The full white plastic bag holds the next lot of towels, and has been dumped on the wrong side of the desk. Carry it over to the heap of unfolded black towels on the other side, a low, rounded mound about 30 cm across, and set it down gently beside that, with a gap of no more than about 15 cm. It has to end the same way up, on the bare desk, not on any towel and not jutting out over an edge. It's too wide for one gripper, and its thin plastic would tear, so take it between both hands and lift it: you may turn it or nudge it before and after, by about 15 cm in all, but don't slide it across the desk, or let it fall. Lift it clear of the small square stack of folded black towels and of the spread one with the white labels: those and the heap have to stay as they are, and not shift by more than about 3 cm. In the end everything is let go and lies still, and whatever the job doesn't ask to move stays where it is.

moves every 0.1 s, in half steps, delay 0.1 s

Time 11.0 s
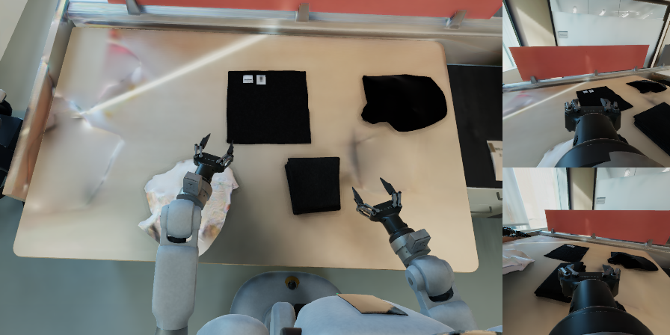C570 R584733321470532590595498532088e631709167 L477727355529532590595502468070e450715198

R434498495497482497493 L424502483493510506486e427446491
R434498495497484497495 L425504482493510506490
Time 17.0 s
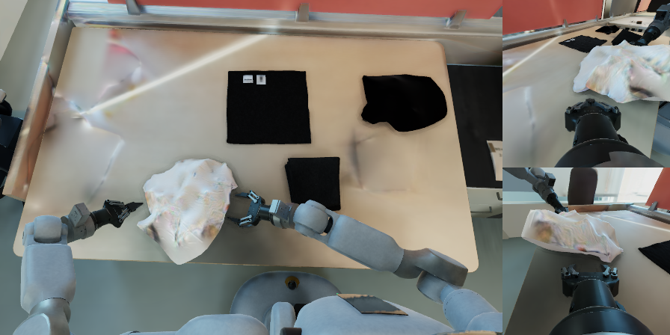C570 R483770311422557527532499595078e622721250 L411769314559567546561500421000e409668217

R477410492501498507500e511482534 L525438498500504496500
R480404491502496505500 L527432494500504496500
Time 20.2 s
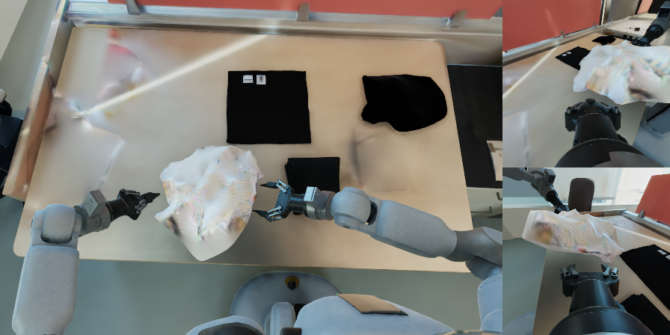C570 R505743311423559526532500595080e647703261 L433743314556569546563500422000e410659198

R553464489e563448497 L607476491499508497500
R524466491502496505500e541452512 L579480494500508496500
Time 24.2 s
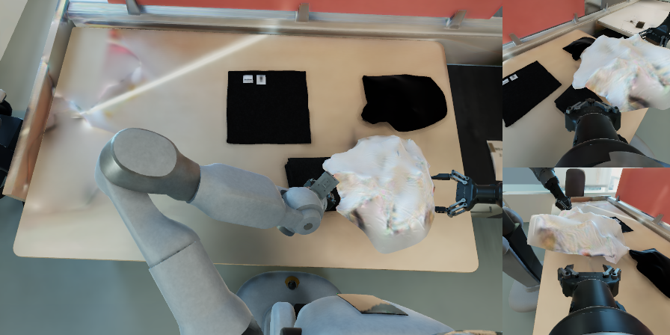C570 R631735313429567522529499596091e690648215 L560735316543581540568499427000e451624295

R523490504 L571484499501504494500
R522492505 L569486498501502494500
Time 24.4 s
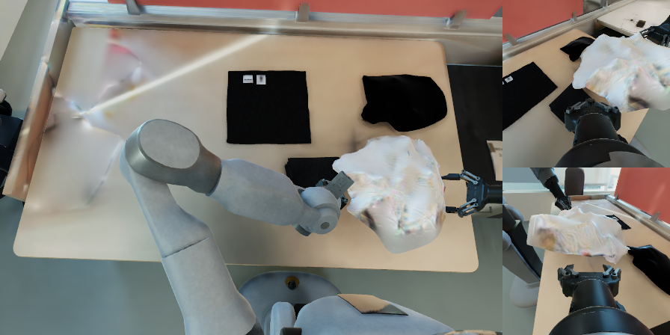C570 R637735313430568523530499595091e690648215 L567736316543581540569500427000e458625299

R535494505501494503500 L583490496
R550498505 L598490496498502495500
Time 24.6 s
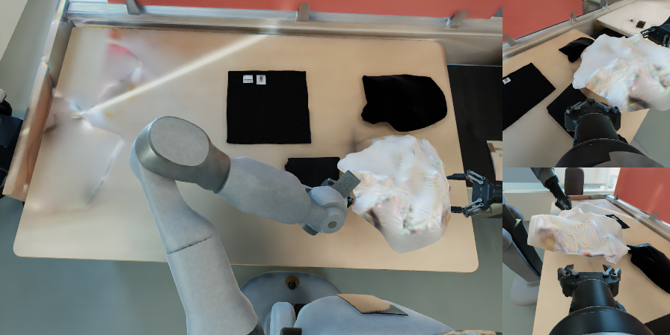C570 R642735313430568522530499595091e690648215 L572736316542581540569500428000e463626301

R518494508 L569488498
R518500508 L570492501
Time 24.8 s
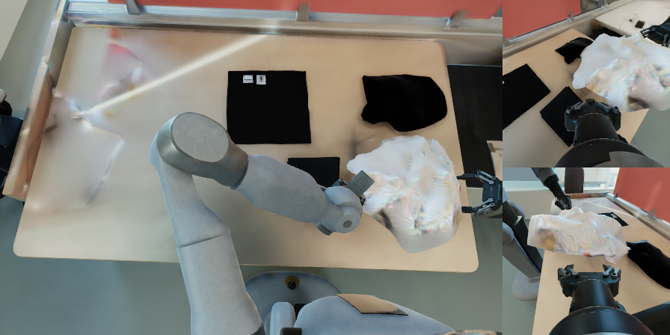C570 R649735313431569522530499596091e690648216 L578736316542582539569499428000e470627304

R530504507500496504500 L582500498499502497500
R548508506 L599500494
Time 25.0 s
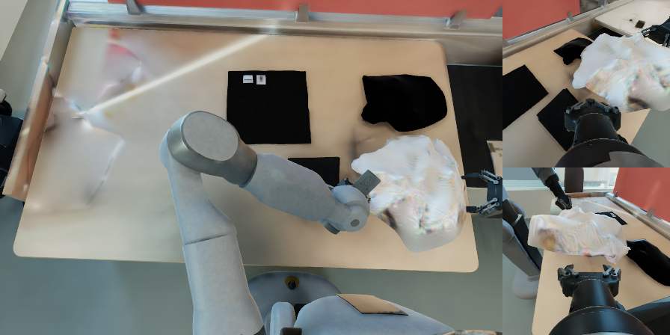C570 R653736313431569522529499596091e690649217 L583737316541582539569499428000e475628305

R518502508 L569490498e540530509
R511516509501496503500 L563504497498500495500e533540508
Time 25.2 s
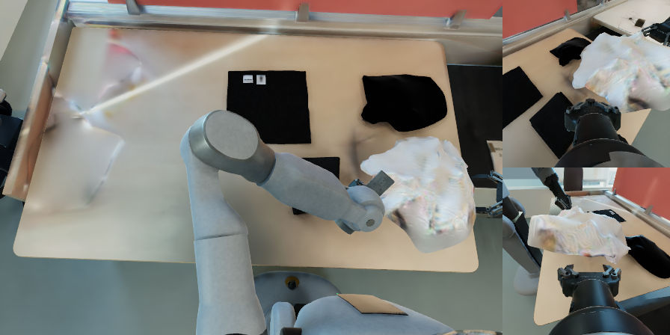C570 R660738313431569522530500595091e690650218 L590739316541583539569500428000e482631307

R517530510 L572522495
R531542505 L585530492
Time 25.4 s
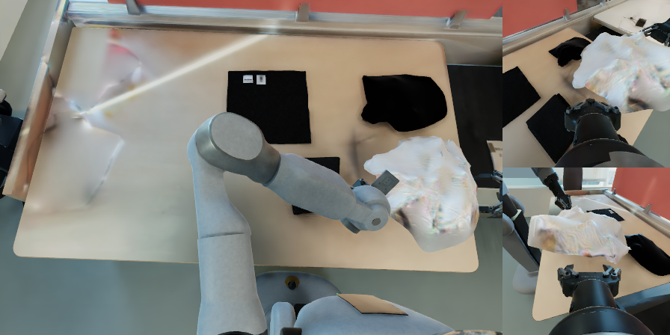C570 R664740314432570522530499596091e689652220 L593741316540583539570500428000e485635308

R515554507e491544531 L569538494498502495500
R499566508e489548530 L550550496499502493500
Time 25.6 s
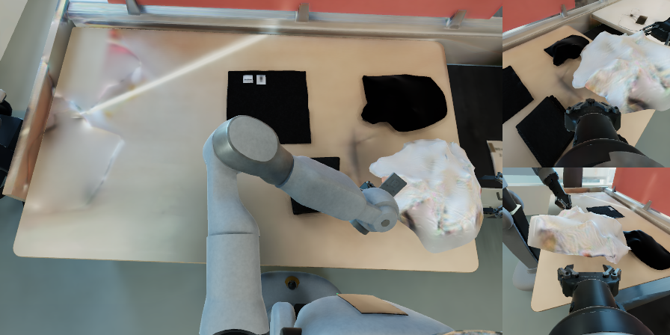C570 R669744313432570522529499596091e689655223 L599746316539584538570500428000e491639308

R484554506 L537540495499502493500
R480552504 L533538491499502493500
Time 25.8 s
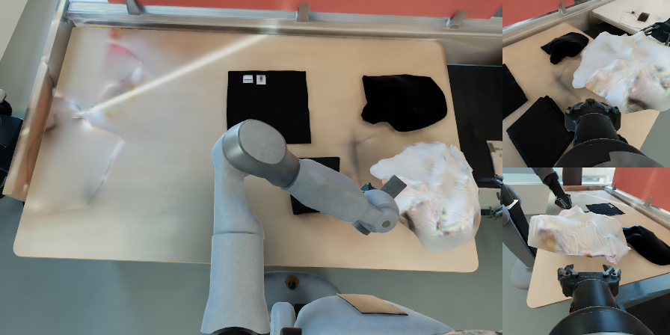C570 R671751314432570522529499596091e688659226 L601752317539584538570500429000e494643308

R480552506 L532536492501504494500
R472542503 L529528489498504495500
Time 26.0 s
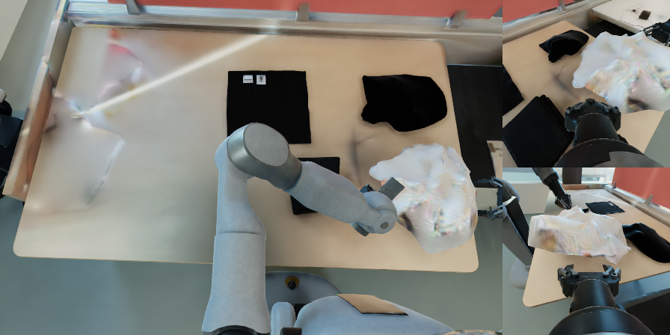C570 R672756314432570522529499596091e687661228 L602757317540583539570500429000e496646308

R473532506 L529520489499502493500
R473530506 L530516492499502493500
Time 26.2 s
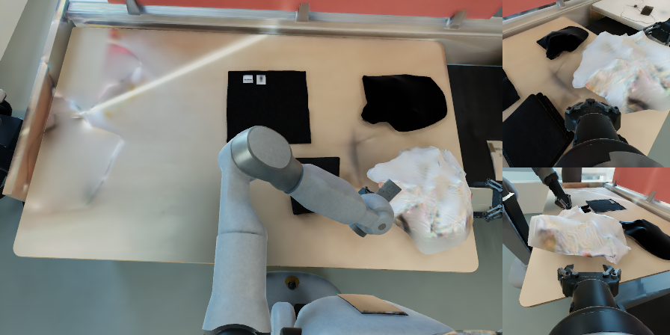C570 R672760314432570522530499596091e686664229 L602761317539584538570500429000e497649308

R470530504 L527516488499504493500
R472524505 L529508489501504494500
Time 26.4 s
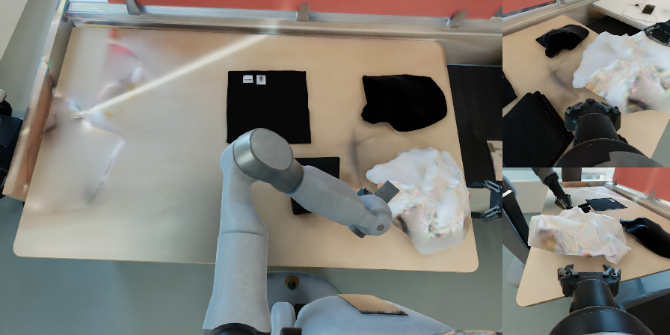C570 R672763314432570522530499595091e686665231 L602764317539584538570500429000e498650308

R472520505 L530504487501504494500e519504497
R472518505 L530502487499504493500
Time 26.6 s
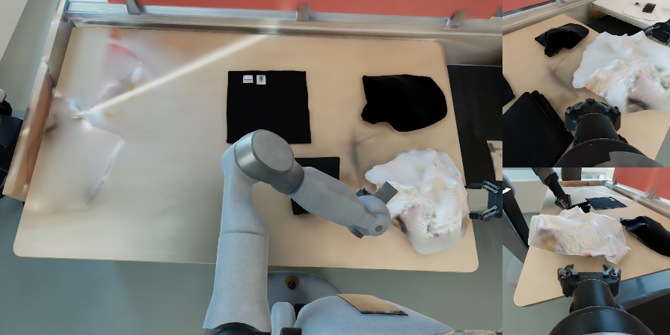C570 R672765314432570522530499595091e685666232 L602766317539583539570500429000e499651308

R469512506 L529500489499504493500
R469512506 L529498489499502493500
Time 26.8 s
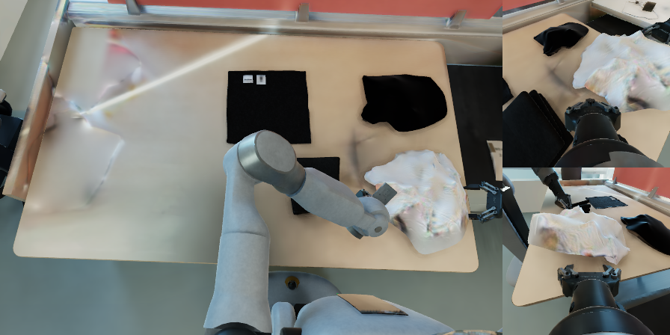C570 R672766314432570522530499595091e685667232 L602768317539583539570500429000e500652308

R469514506 L530500487499502493500
R469514506 L528498486499504493500
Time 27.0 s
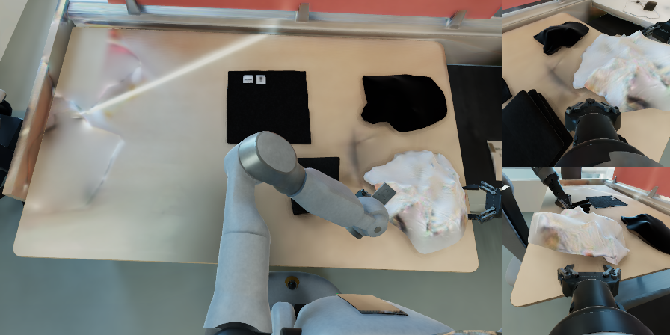C570 R672767314432570522530499595091e684668233 L602769317539583539570500429000e500652307

R469510506 L526498486498504495500
R467506505 L525496483498504495500
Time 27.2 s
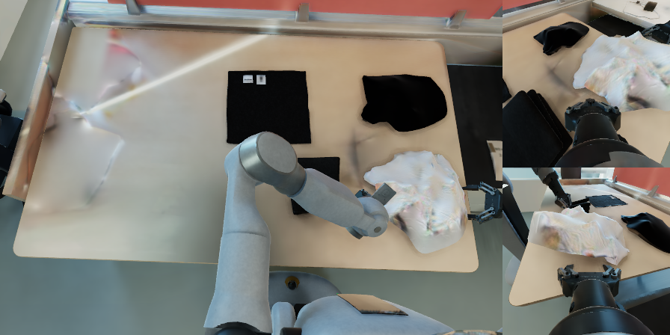C570 R673768314432570522530499595091e684669233 L603769317539583539570500429000e500653307

R468504503 L523494482498504495500
R468504503 L523494482498504495500
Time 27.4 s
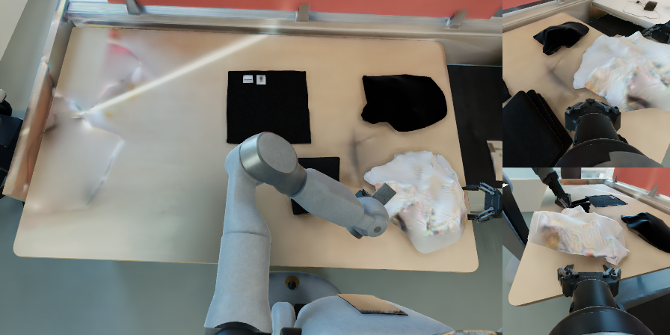C570 R673769314432570522530499595091e684669233 L603769318539583539570500429000e501653307

R468504503 L523494484498504495500
R468502503 L523494484498504495500
R468502503 L523492484498504495500
R468502503 L523492482498504495500
R468502503 L523494484498504495500
R468502503 L523494484498504495500
R468502503 L523492484498504495500
R468502503 L523492482498504495500
R468502503 L523494482498504495500
R475504502499498502500 L515496487
R482504501 L507500490499502497500
R493502501 L495500491
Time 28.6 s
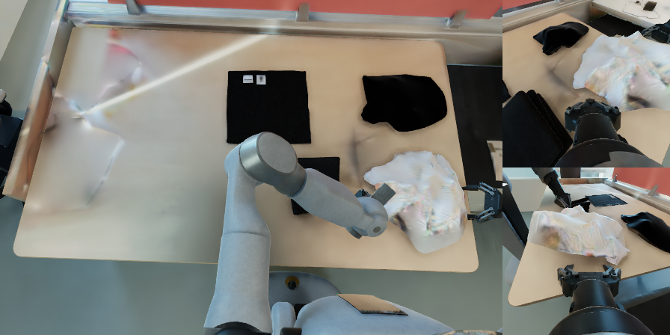C570 R673769314432570522530499595091e684669233 L603770318540583539570500429000e500653307

R504500500499498502500 L485500493499500502500
R522486501 L483480494
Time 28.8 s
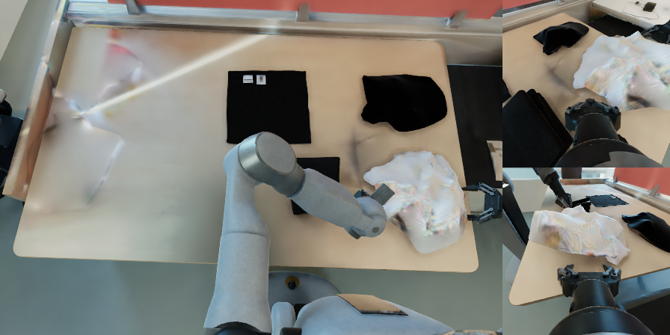C570 R673769313432570521529500596091e684669234 L602770317540583539570500429000e500653307

R535468500 L482458496
R538440504503502499511 L481428498498500499540
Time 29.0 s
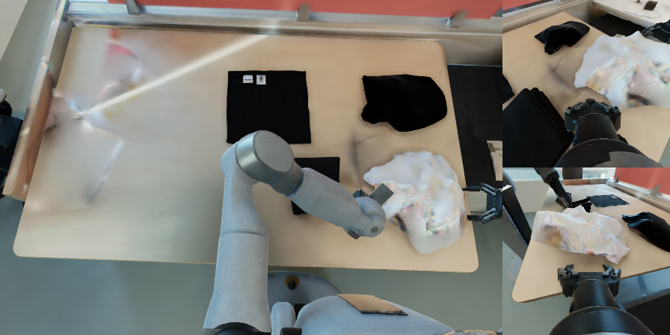C570 R675767313431570520529501596091e684669234 L600767317539583539570500429000e498651308

R536418503503502499511 L481412494498502499540
R529400504502500501508 L482402496501502498540
